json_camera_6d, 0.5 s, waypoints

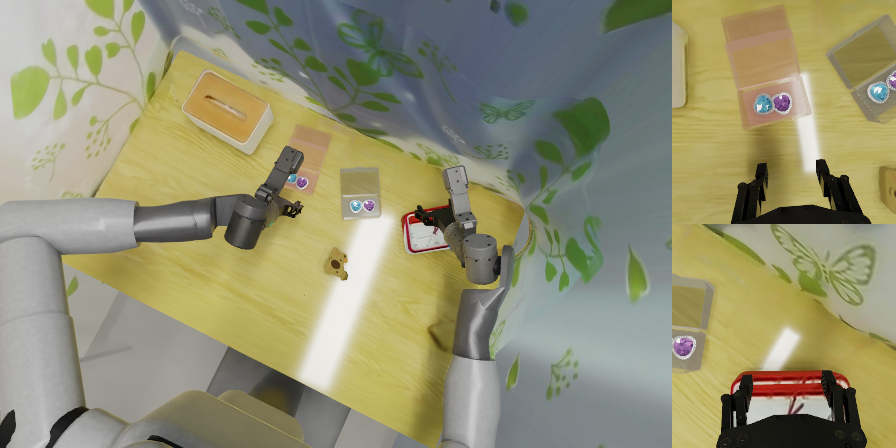R 232 -41 1025, -11 -41 90, 98 -21 2, 68. L -114 -55 1003, 18 -21 96, 90 44 -7, 49. Camera 1096, 0 -16 -99
{"right": {"position": [0.232, -0.041, 1.025], "rotation": [-0.176, -0.887, -0.427, 0.978, -0.205, 0.022], "gripper": 0.068}, "left": {"position": [-0.114, -0.055, 1.003], "rotation": [0.405, -0.876, -0.263, 0.897, 0.436, -0.071], "gripper": 0.049}}

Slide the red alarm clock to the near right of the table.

{"right": {"position": [0.247, -0.050, 1.036], "rotation": [-0.108, -0.895, -0.434, 0.992, -0.128, 0.018], "gripper": 0.070}, "left": {"position": [-0.114, -0.055, 1.003], "rotation": [0.405, -0.875, -0.263, 0.897, 0.437, -0.072], "gripper": 0.049}}
